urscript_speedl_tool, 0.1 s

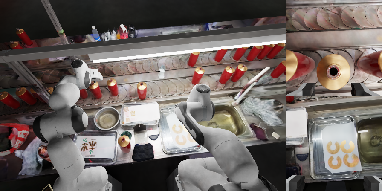R 272 941 463, -2 100 1, 100 2 4, 78. L -416 1007 772, -2 97 25, 100 0 9, 46. Camera 1247, -1 84 54, 100 1 0

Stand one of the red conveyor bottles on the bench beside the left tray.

speedl(in_tool([0.000, 0.000, 0.000, 0.00, 0.00, 0.00]), a=5) # right
rq_move(0) # right
speedl(in_tool([0.003, -0.001, 0.008, 0.00, 0.00, 0.00]), a=5) # left
rq_move(102) # left
